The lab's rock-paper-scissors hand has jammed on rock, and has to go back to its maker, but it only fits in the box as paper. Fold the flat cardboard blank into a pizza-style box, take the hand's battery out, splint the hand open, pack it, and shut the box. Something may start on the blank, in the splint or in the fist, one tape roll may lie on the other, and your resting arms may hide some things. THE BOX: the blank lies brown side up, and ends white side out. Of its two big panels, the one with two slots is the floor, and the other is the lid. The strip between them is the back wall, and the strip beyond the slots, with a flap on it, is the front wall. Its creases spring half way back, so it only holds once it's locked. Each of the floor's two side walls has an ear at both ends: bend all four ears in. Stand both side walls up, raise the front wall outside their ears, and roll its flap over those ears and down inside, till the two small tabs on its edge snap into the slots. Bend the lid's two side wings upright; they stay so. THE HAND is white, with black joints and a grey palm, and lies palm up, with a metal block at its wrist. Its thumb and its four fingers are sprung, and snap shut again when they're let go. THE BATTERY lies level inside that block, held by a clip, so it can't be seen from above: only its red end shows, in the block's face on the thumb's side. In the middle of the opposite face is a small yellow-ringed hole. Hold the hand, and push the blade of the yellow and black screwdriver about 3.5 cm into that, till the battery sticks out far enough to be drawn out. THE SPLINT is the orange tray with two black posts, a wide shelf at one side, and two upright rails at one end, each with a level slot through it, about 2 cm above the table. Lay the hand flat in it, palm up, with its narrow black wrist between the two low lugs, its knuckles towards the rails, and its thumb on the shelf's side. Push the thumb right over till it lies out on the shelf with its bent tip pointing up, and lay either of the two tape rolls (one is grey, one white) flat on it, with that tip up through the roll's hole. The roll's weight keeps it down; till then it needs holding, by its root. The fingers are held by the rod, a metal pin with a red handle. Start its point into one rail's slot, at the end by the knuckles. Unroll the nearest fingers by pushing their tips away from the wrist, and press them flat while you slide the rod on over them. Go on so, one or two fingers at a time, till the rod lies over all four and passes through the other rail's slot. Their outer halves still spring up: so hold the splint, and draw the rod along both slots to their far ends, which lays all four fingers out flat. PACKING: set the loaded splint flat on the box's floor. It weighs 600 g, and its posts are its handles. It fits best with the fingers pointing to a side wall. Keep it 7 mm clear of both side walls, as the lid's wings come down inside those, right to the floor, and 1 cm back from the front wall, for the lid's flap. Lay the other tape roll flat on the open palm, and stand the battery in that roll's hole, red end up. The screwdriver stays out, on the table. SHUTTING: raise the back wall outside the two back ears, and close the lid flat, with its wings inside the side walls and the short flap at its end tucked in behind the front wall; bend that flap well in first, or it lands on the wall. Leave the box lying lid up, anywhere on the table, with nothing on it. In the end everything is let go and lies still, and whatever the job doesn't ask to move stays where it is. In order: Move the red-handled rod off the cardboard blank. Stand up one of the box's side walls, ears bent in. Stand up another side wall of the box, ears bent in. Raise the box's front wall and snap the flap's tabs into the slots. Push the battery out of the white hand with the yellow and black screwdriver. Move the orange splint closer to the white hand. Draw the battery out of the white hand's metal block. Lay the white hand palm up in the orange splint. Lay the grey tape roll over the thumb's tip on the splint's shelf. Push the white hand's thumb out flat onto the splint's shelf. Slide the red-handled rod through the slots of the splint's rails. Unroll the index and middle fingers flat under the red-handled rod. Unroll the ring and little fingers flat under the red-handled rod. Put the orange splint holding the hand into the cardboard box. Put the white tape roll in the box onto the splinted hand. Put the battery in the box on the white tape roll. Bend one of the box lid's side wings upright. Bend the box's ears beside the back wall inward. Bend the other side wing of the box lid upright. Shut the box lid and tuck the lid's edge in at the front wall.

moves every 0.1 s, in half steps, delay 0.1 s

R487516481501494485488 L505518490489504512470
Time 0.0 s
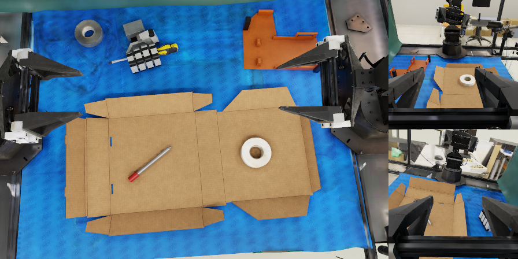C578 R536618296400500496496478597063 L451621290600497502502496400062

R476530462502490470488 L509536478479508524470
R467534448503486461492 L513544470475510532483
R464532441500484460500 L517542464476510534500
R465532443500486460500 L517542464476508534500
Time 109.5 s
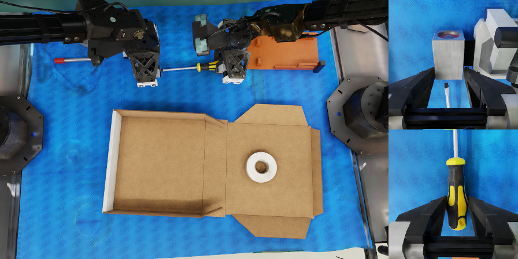C578 R511689335466594501492496600025 L474686331500600505493495600034

L492506496
L492506496
L492506496
L493506498
L495504498
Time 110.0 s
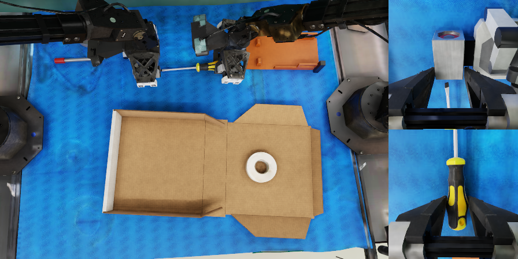C578 R510689335466594502492495600025 L473686331500600505493495600034

L495502498
L495502498
L495502498
L495502498
L495502498
L495502498
L495502498
R496500499500502500490 L497504497
R489500498500504500490 L497504499
R486502496 L497504499
R484502497500502500490 L497504499
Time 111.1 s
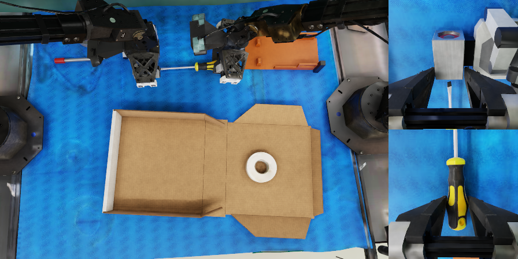C578 R509689335465594502494496600025 L473686331500600505493495600034

R490502497 L497504499
L497504499
L497504499
L497504499
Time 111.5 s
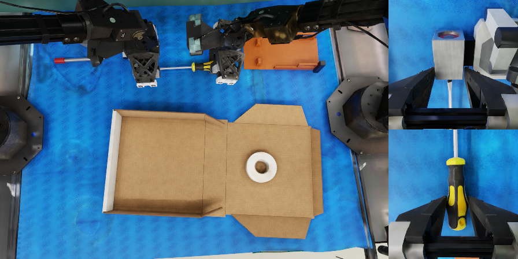C578 R507689335465594502495496600025 L473686331500600505493495600034

L497504499
L497504499
L497502499
L497504499
L497504499
L497504499
L497504499
R494500502 L497504499
R487500500 L497504499
R487500500 L497504499
R487500500 L497504499
R485500501 L497504499
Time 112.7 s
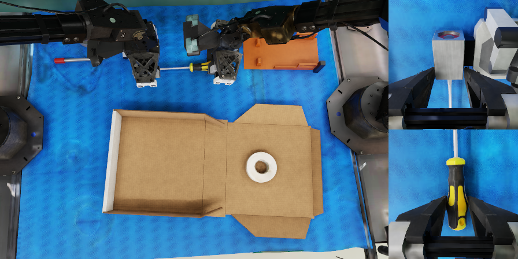C578 R506689335466594502495496600025 L473686331500600505493495600034

R487500500 L497504499
R485500499 L497504499
R484500497 L497504499
R487500498 L497504499
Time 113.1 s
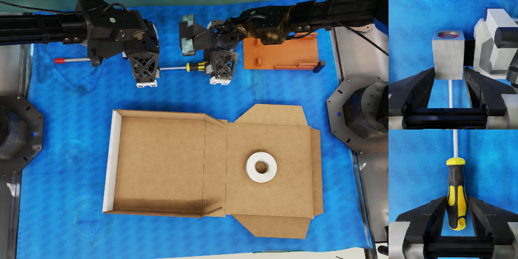C578 R503690335466594502495496600025 L473686331500600505493495600034

R487500500 L497504499
R485500501 L497504499
R487500500 L497504499
R487500498 L497504499
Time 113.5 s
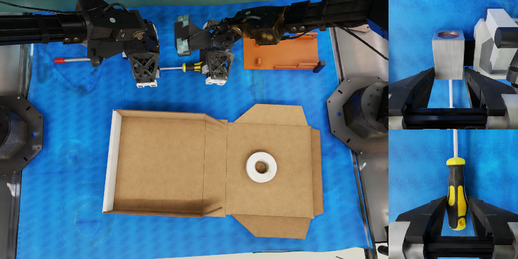C578 R501690335466594502495496600025 L473686331500600505493495600034

R485498499 L497504499
R485498499 L497504499
R485498499 L497504499
R481498500 L497502499
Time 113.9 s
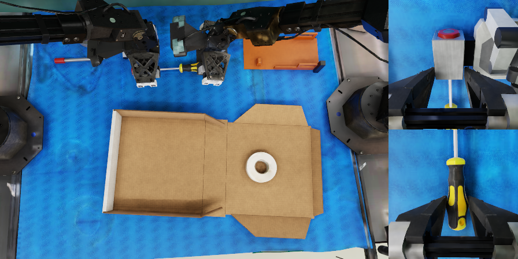C578 R499690335466594502495496600025 L473686331500600505493495600034

R484496502 L497504499
R492496501 L497504499
R496498501 L497504499
L497504499
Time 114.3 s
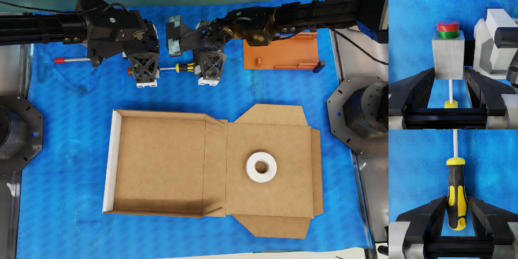C578 R497690335466594502495496600025 L473686331500600505493495600034

hold
R498496501 L497504499
R498496501
R498496501
hold
R498496501
R498496501
R498496501
R498496501
R498496501
hold
R522498501
R543496502
R561498504
R568498506
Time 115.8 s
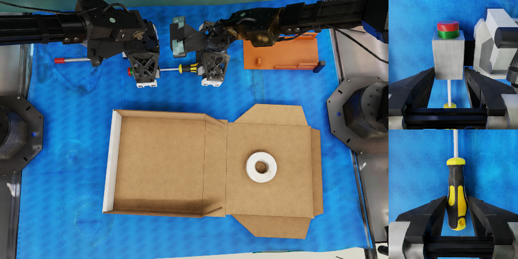C578 R500690334465594502495496600026 L473686331500600505493495600034

R575492497
R581488488
R582482475 L497502499500500500514
R580478469 L497502499500500500512
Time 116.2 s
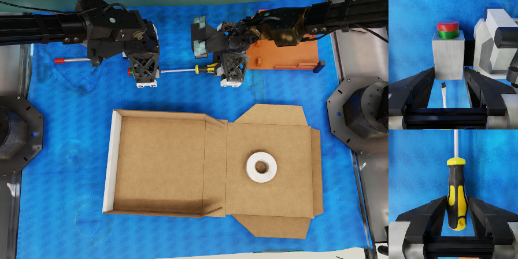C578 R511687332465594502494495600026 L473686331500600505494495600034

R570482471 L497504499498500501509
R572484470
R578488464
R573492466500500494490
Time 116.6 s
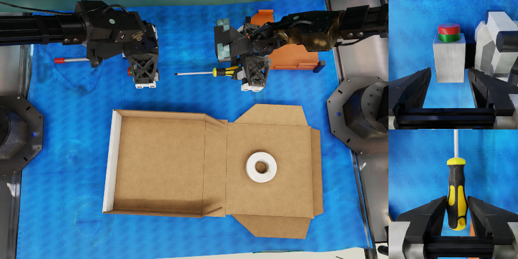C578 R522682328464593503495495600026 L473687330499600505494495600044

R577496471499500492490 L494480502
R586500474499498492490 L490460501
R579506478497498492490 L490452501
R582510486497500492490 L491444505
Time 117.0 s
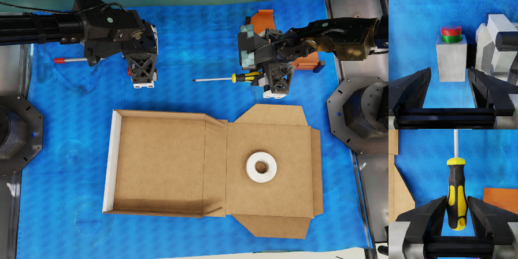C578 R534679323464593503494494600025 L471684330498600504495496600044

R590516491497500491490 L490440508
R588518496499502490490 L493442509
R589520498499502490490 L493440509
R592520497497502491490 L493438509502498495500
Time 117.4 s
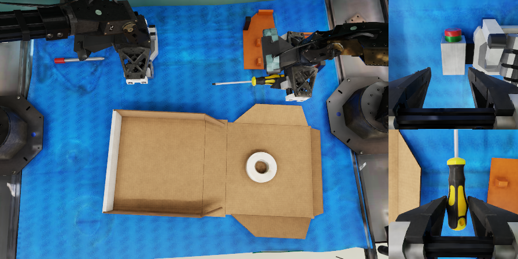C578 R546679321466594503493494600025 L469677329497600504495496600044

R589522498497502491490 L494442508
R577534496497502491490 L500458511502542495500
R570546494494502489490 L503474509502584495500
R549540493495502491490 L506484511502606495500
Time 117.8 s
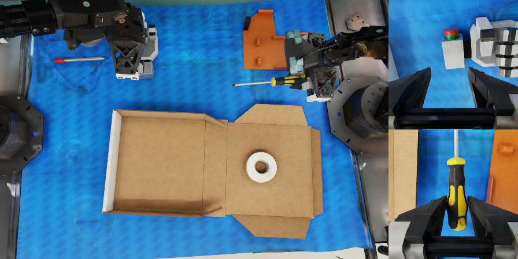C578 R558681322467594504492493599025 L467670329498600504513496599044

R530526494495504493490 L506486511502610495500
R519518493495502493490 L506486511502612495500
R516518492495502493490 L508486510502612495500
R516518492495502493490 L508486510502612495500
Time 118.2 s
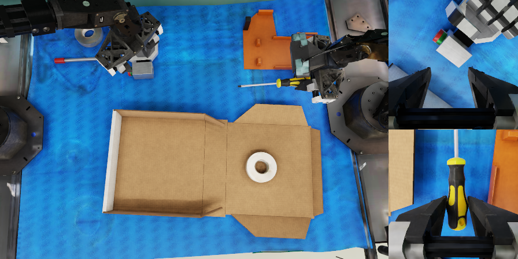C578 R561683322468595505493493600025 L467670327502600503577496564044

R516518492495500493490 L508486510502612495500
R515518495495502493490 L508486510502612495500
R514516493495502493490 L508486510502612495500
R514516493495502493490 L508486512502612495500
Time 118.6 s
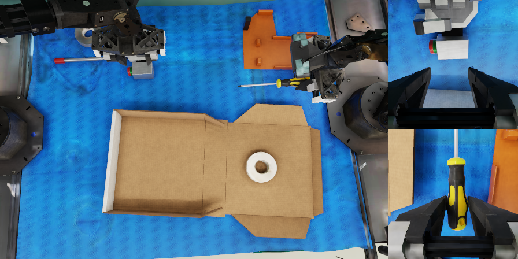C578 R561683322468595505493493600025 L466670326504600500600496494044

R514516493495500491490 L508488510502612495500
R514516493495500491490 L510488509502612495500
R516516492494502494490 L510488509502612495500
R514516493495502493490 L510488509502612495500
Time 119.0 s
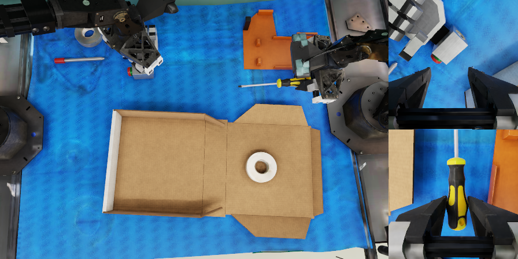C578 R562683322468595505493493600025 L464670326504600496568494427044

R514516493495502493490 L510490509502612495500
R514516493495500493490 L501494508507570478491
R514516493495502493490 L492498507507530461491
R514516493495502493490 L483498510506506451495
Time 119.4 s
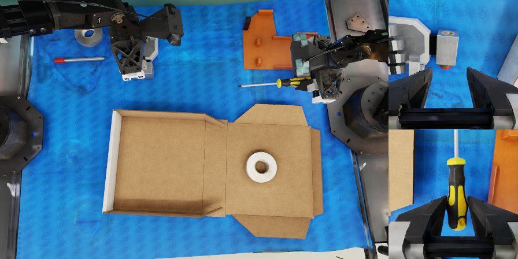C578 R561683322468595505494493600025 L463670327507600494515493401038

R514518493495500493490 L478498510505500449500
R514516493495500493490 L479500507505500449500
R514518493495500493490 L480502505505500449500
R514518493495502491490 L479502507505498449500
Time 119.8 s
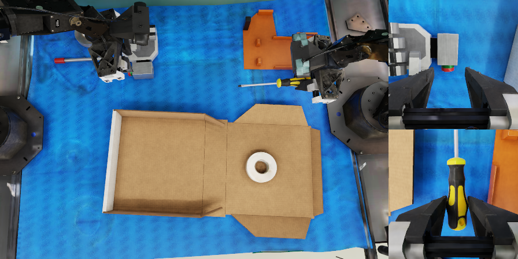C578 R561683322468595505494493600025 L458672327535594496507493400036

R514518493495500493490 L479502507503498450500
R514516493495500493490 L477502508503496450500
R514516493494500494490 L477502508502494451500
R514516493494502494490 L479504507500492453500
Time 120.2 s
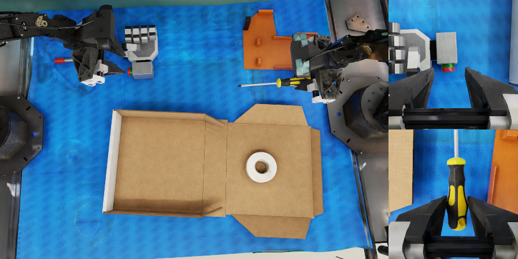C578 R561683322468594505493493599025 L454674327560580496499496400036

R514516493495502491490 L480508509497490456500
R514518493495502491490 L488506508494490470500
R516518492495500491490 L494510508492490484500
R514516493495500493490 L499518503494494494500
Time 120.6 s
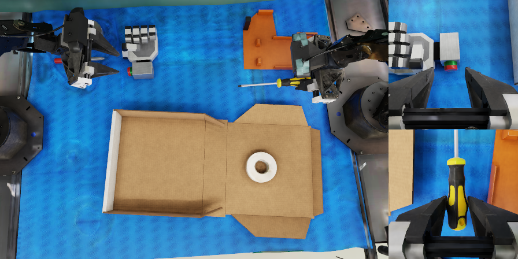C578 R562683322468595505494493600025 L450675328576565498499499400036

R513516493495502493490 L499520503495496498500
R514516493494502494490 L498520505
R514516493495500493490 L498522505
R514516493495500493490 L497522503497496497500
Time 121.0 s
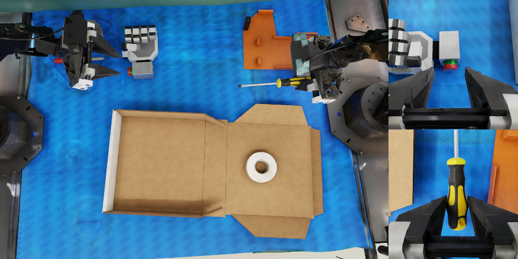C578 R561683322468594505494493600025 L450678328577563498499498400036

R514518493495502491490 L499514503
R514518493495502491490 L497510503
R514516493495500493490 L498506505
R514516493495500493490 L499506503
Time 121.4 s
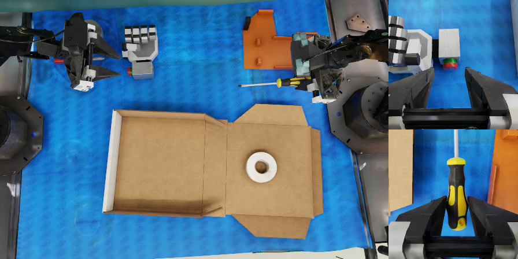C578 R562683322468595505494493600025 L450679328578562499500498400036

R514516493495500493490 L499504503
R514516491494500494490 L499506503
R514516491494502494490 L499506503
R514516493495502493490 L499506503
R514516493495502493490 L499506503
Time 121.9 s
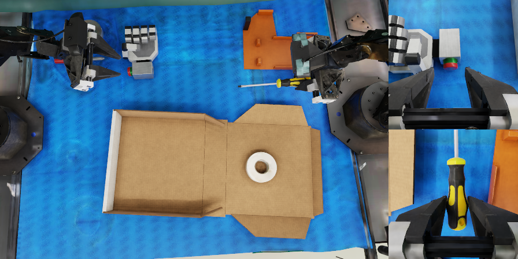C578 R561683322467594505493493600025 L450679328578562499500498400036

R514518493495502491490 L499504503
R514518493495500491490 L499502503
R514516493495500493490
R513516493495500493490
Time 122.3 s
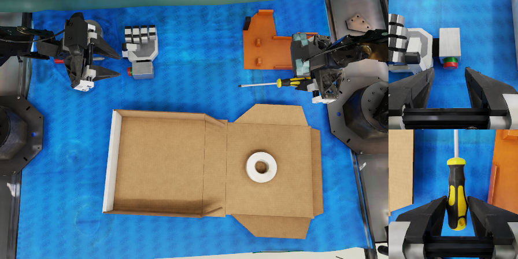C578 R561683322468595505494493600025 L450680328578562499501497400036

R514516493495502493490
R514516493495500493490
R514516493495500493490
R514516493495500493490
R514516493495500493490
R514516493495502493490
R514516493495502493490
R514516493495500493490
R514518493495500493490
R514518493495500493490
R514518493493500492490
R514516491493502492490
R514516493495502493490
R513516493495502493490
R513516495495502493490
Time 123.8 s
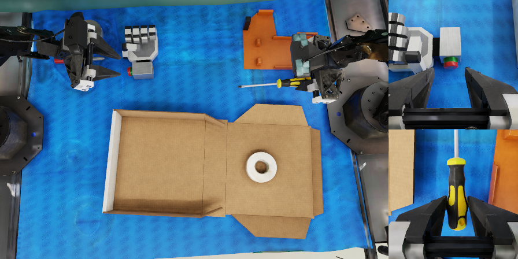C578 R562683322468595504493493600025 L450680328578562499501497400036

R513516493495502493490
R513516493495502493490
R517526494495502491490
R520536491492500490490
R524540489492500490490
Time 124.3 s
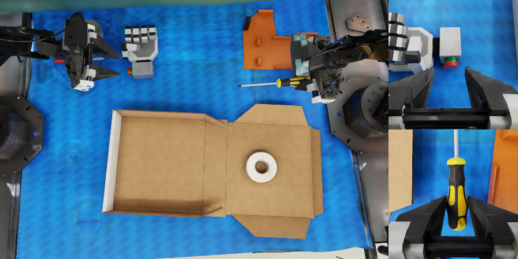C578 R562684322468595504494493600025 L450680328578562499501497400036

R524536489492502490490
R522534490492502490490
R520532491492502490490
R523532492492504490490
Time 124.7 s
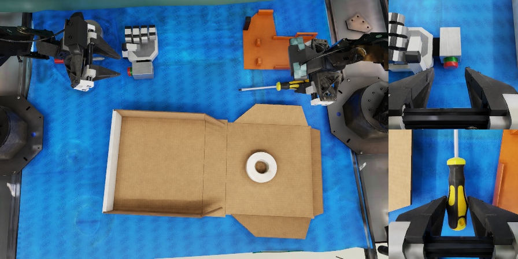C578 R562687321470595503493495600025 L450680328578562499501497400036

R523532492495504491490
R521530493495502493490
R518524491495502493490
R518520491493502492490
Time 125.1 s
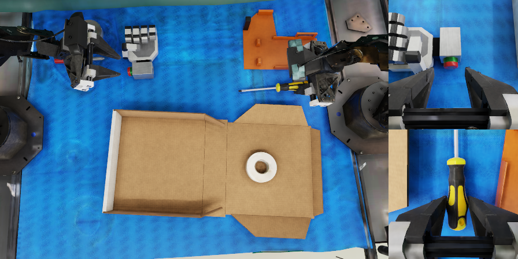C578 R563690321470595503493495600025 L450680328578562499501497400036

R520518491493502492490
R518518491495502491490
R518516491495502491490
R518516491495502493490
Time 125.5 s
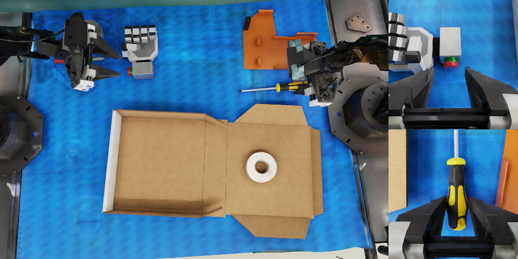C578 R563690321470595503493495600025 L450680328578562499501497400036

R516516492495502493490
R517516490495502493490
R517516490495500493490
R519516489493500492490
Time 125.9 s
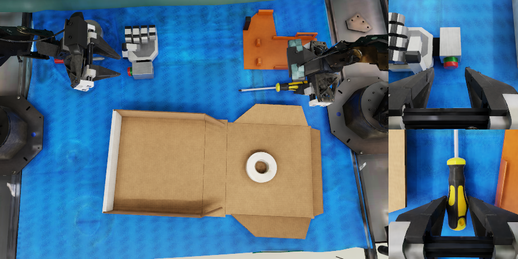C578 R563690322470595503494495600025 L450680328578562499501497400036

R517516490493500492490
R519516489495500491490
R518516491495502493490
R516516492495500493490
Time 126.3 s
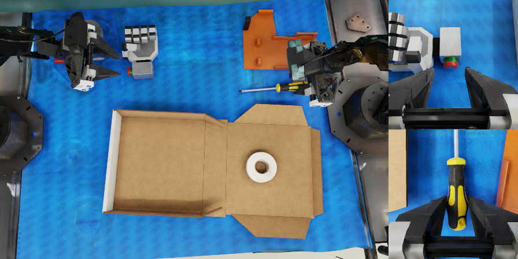C578 R563690321471596502493495600025 L450680328578562499501497400036

R516516492495502493490
R517516490495502493490
R517516490495500491490
R519516489493500492490
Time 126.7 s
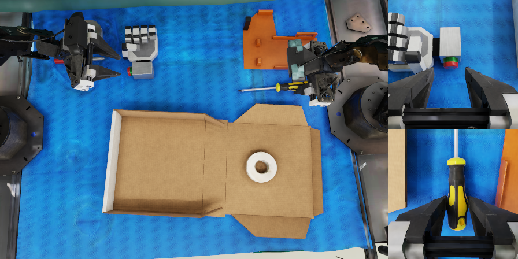C578 R563690322470595503494495600025 L450680328578562499501497400036

R517516490493500492490
R517516490495502493490
R516514492495502493490
R518516491495500493490
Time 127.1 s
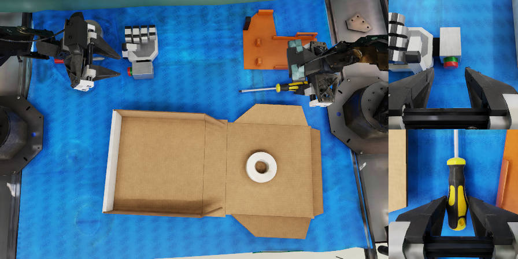C578 R563690321470596502493495600025 L450680328578562499501497400036

R518516491495500493490
R517516490493502492490
R517516490495502491490
R517516490495502493514
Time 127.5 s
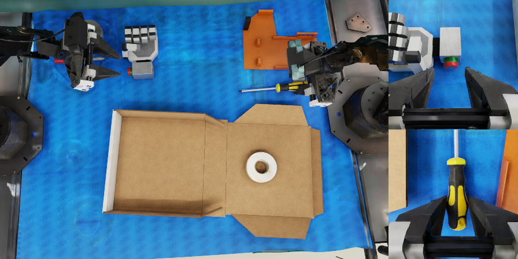C578 R563690321470596503494495600025 L450680328578562499501497400036

R518514491495500493512
R517516490494500494509
R517516490494500494500
R517516490495502491500
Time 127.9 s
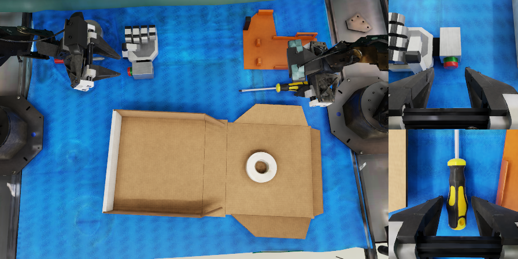C578 R563690321470595502493495600036 L450680328578562499501497400036

R520516491495502491500
R518516491495500491500
R517516490495500493500
R517516490495502493500
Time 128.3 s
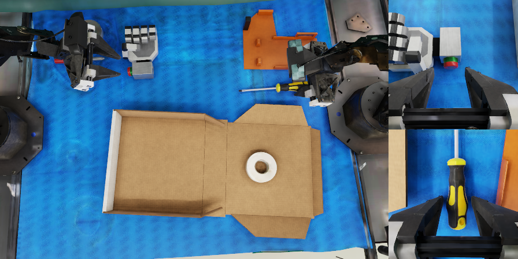C578 R563690321470595503494495600036 L450680328578562499501497400036

R517516490493502492500
R517516490493500492500
R517516490495500491500
R517514490495500493500
